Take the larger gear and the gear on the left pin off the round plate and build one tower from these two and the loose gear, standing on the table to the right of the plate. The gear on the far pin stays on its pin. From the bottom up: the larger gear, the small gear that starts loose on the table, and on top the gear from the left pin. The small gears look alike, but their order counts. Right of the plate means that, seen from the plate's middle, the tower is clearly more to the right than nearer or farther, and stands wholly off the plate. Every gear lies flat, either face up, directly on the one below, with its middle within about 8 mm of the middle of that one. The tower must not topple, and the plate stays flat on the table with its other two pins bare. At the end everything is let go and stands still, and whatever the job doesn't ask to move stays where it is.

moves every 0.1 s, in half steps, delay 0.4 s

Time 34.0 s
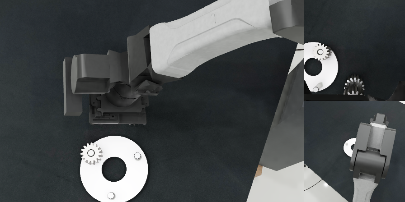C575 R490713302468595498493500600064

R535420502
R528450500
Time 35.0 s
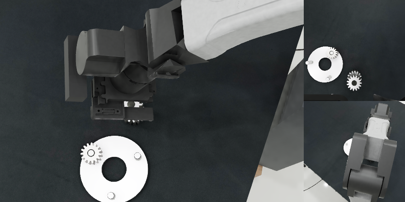C575 R491693302460592497493500600074

R499498498
hold
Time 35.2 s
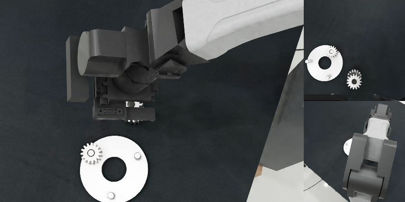C575 R492694302461592497493500600074

hold
hold
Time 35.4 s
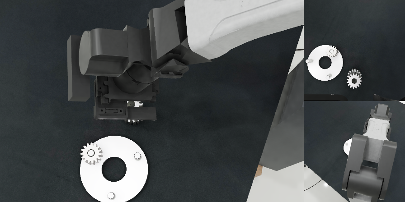C575 R492693302460592497493500600074

hold
hold
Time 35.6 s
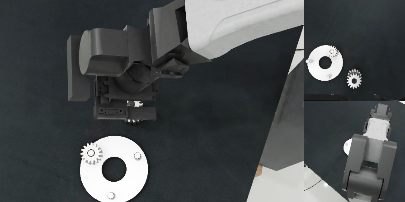C575 R492693302460592497493500600074

hold
hold
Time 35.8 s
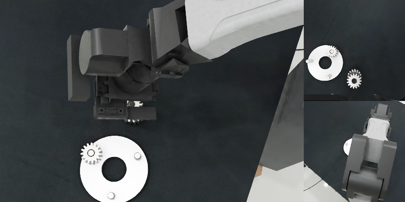C575 R492693302460592497493500600074

hold
hold
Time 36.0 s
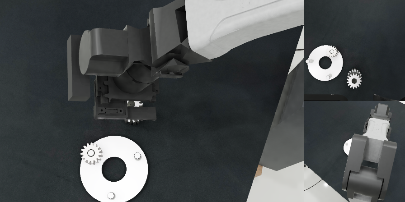C575 R492693302460592497493500600074

hold
hold
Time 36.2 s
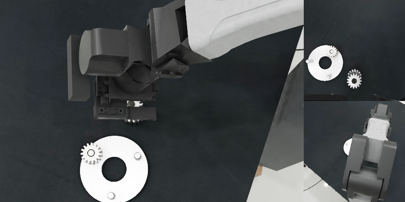C575 R492693302460592497493500600074

hold
hold
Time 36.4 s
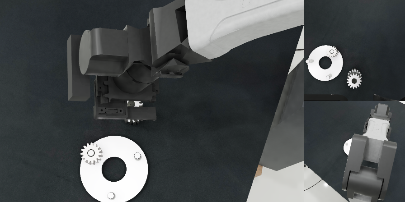C575 R492693302460592497493500600074

done
